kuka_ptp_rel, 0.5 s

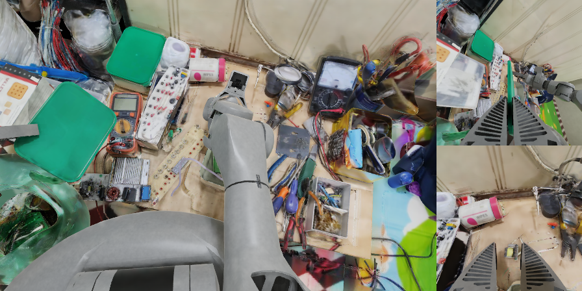R joints -29 18 15 -59 0 -39 -19, 649 -173 68, 56 -10 -83, -32 -94 -11, 50. L joints 45 58 8 -85 -75 61 -37, 488 217 291, 34 -77 -53, -23 -62 75, 9. Camera 249 -76 835, 34 -9 -94, -6 -100 7

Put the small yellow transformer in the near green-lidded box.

R: PTP_REL {A1 3.44, A2 -4.01, A3 -3.42, A4 14.18, A5 6.69, A6 10.78, A7 -1.99}
R: GRIP(52.4)
L: GRIP(0.0)
